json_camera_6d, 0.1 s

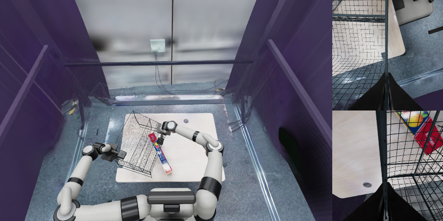R -3 160 1283, 11 34 93, -95 -24 20, 3. L -315 296 1080, 19 62 76, -31 77 -55, 3. Camera 1323, -2 -57 -82
{"right": {"position": [-0.003, 0.160, 1.283], "rotation": [-0.296, 0.908, -0.297, -0.949, -0.243, 0.203], "gripper": 0.003}, "left": {"position": [-0.315, 0.296, 1.080], "rotation": [0.931, 0.134, -0.338, -0.313, 0.771, -0.555], "gripper": 0.003}}

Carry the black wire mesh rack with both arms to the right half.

{"right": {"position": [0.013, 0.151, 1.280], "rotation": [-0.301, 0.911, -0.282, -0.948, -0.253, 0.194], "gripper": 0.000}, "left": {"position": [-0.300, 0.286, 1.077], "rotation": [0.929, 0.150, -0.338, -0.320, 0.783, -0.534], "gripper": 0.000}}
